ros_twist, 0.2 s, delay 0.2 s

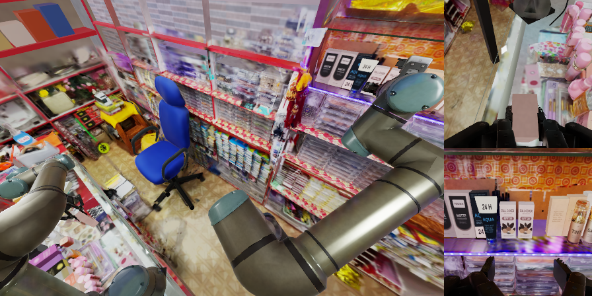R 386 -642 670, 65 -64 -41, -70 -71 1, 74. L 306 656 148, -33 -47 -82, -82 58 0, 29. Camera -75 -50 980, 67 -4 -74, -10 -99 -3

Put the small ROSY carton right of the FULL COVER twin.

right_twist: {linear: {x: 0.000, y: 0.000, z: 0.000}, angular: {x: 0.00, y: 0.00, z: 0.00}}
right_gripper: {position: 0.074}
left_twist: {linear: {x: 0.001, y: 0.002, z: 0.222}, angular: {x: 0.00, y: 0.00, z: 0.00}}
left_gripper: {position: 0.024}
